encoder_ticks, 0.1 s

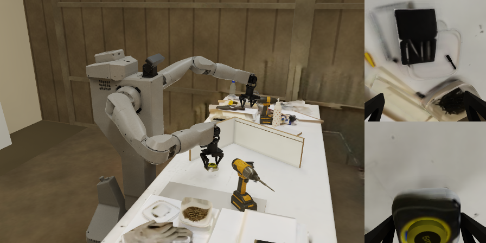R joints -74 -44 88 111 13 -22 85, 486 -78 75, -1 0 -100, 71 71 -1, 71. L joints -57 125 13 -45 54 16 80, 569 753 180, -9 -9 -99, -67 -73 13, 89. Torso joints -335. Base. Camera 830 -1654 920, -29 89 -34, 95 31 0
1211,1551,3050,3308,2192,1795,3020,71,1403,3465,2196,1535,2658,2231,2959,89,-335,0,0,2048

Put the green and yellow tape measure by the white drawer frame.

1209,1598,3051,3276,2198,1786,3020,58,1403,3465,2196,1535,2658,2231,2959,89,-335,0,0,2048
